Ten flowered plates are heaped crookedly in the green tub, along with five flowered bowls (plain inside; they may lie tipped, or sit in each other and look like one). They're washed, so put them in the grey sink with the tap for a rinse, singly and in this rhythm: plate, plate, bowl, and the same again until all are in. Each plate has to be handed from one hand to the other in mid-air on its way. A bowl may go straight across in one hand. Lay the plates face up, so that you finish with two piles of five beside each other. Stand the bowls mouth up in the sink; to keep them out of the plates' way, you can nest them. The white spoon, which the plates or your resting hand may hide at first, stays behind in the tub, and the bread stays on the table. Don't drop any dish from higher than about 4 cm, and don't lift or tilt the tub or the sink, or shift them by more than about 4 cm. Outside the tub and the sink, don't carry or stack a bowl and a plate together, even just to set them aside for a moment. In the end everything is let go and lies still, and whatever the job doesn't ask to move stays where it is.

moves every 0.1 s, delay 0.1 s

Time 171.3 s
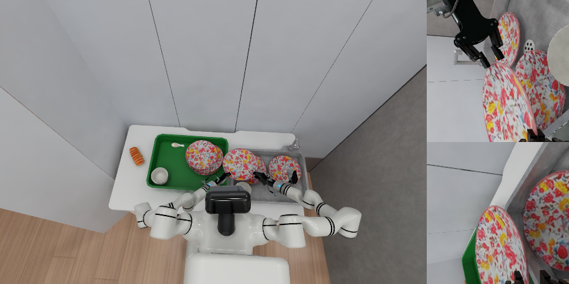C563 R559817357434549557535587466023e634738278 L526820358568541561469591473002e422774289

R493505506500500500477
R498503502500500500484
R499500500500500500494
hold
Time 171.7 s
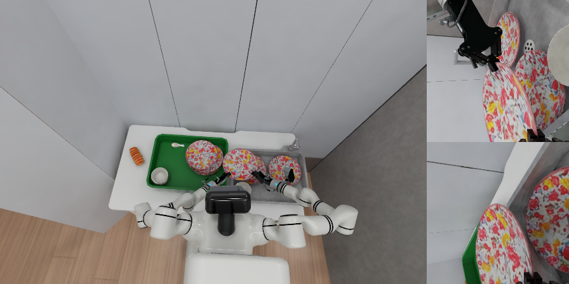C563 R557818359434549557535587466003e633741280 L526820358568541561470591472002e422774289

L500500499500500500523
L500500499500500500523
L493496493500500500517
L484493487
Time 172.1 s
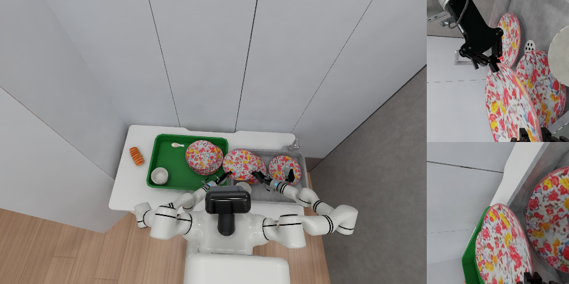C563 R557818359434549557535587466003e633741279 L526819358568541561470591473022e421774288

R511502499500502500498 L469497492500491502500
R522504498500505500498 L459502499501484503500
R542509496499510499498 L451510509501476503500
R553511494499512499498 L446516518502472504500e544510421
